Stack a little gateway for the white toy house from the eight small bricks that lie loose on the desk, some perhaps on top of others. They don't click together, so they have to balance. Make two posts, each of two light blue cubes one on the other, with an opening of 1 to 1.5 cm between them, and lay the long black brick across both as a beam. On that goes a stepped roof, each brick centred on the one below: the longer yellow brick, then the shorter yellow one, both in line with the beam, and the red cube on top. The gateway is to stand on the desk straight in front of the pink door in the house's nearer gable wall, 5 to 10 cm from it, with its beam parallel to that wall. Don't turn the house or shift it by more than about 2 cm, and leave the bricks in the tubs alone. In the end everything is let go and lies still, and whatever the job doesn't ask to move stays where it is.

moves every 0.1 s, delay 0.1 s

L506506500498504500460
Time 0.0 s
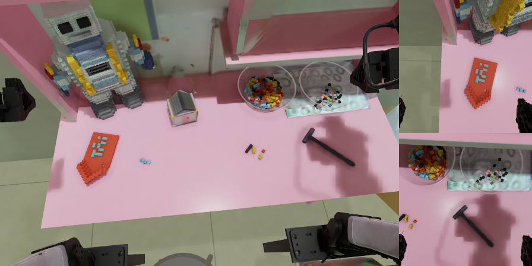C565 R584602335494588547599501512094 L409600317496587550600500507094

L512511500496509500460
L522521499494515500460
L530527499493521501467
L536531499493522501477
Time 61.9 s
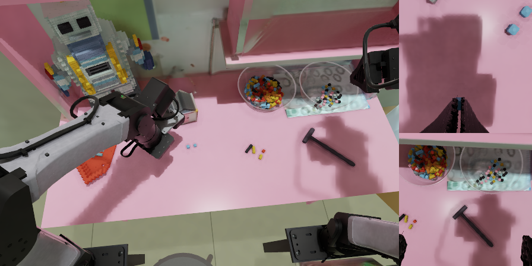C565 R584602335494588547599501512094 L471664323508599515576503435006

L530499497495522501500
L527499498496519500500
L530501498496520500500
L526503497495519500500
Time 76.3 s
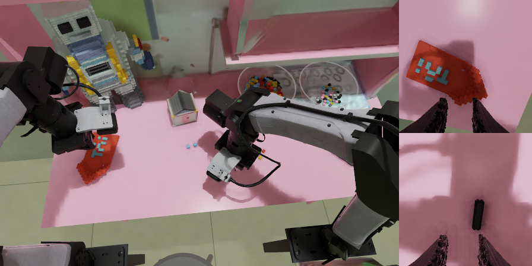C565 R520670310498599485419507558027 L432639314513599503527499404024

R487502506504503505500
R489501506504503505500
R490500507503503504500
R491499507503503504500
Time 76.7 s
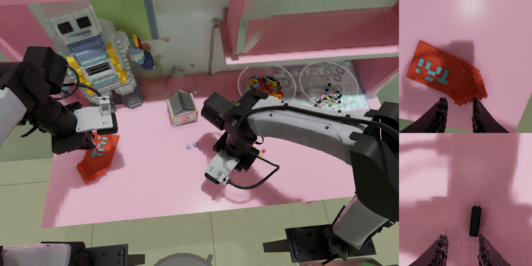C565 R519671309497599486419506558027 L432639314513599503527499404024

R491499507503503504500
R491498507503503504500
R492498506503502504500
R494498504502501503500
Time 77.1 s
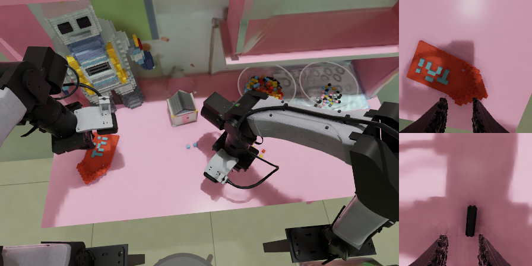C565 R518671310496599488420504559027 L432639314513599503527499404024

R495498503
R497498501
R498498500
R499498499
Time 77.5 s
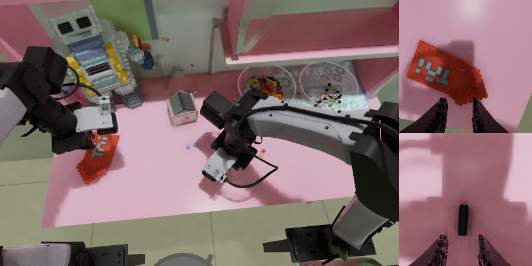C565 R517671311494599489420502560027 L432639314513599503527499404024

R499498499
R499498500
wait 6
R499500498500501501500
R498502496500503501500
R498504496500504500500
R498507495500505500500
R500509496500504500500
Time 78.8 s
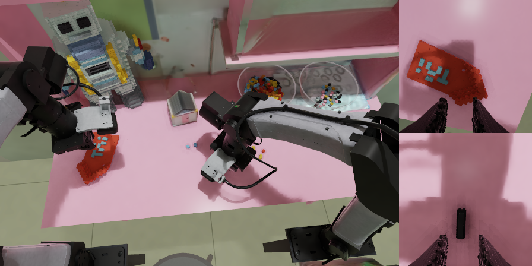C565 R516671311493599489421501561027 L432639314513599503527499404024

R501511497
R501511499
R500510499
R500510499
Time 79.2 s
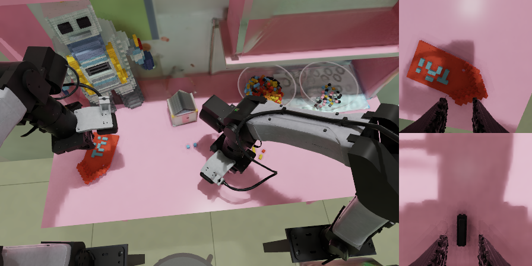C565 R516673310492599490422501563028 L432639314513599503527499404024

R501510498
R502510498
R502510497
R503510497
